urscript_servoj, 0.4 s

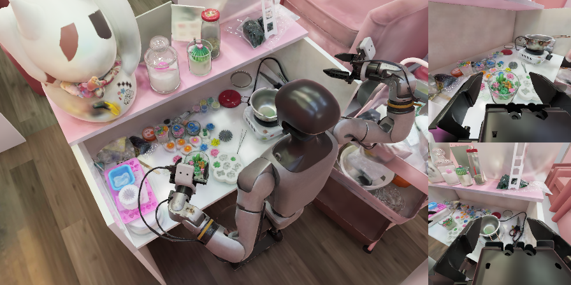R joints 40 -62 -106 -23 82 74 49, 165 -280 331, 88 36 -31, 36 -93 -5, 82. L joints 30 38 44 -24 -42 15 -70, 190 218 145, 69 -70 -19, -71 -71 1, 80. Camera -235 423 1005, 45 -30 -84, -55 -84 1
servoj([0.6987, -1.0789, -1.8517, -0.4025, 1.4378, 1.2909, 0.8541]) # right
rq_move(0) # right
servoj([0.5297, 0.6686, 0.7622, -0.4179, -0.7310, 0.2675, -1.2131]) # left
rq_move(4) # left

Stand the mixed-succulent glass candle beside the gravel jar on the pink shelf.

servoj([0.5791, 0.6429, 0.8001, -0.3101, -0.6926, 0.1658, -1.3307]) # left
rq_move(0) # left
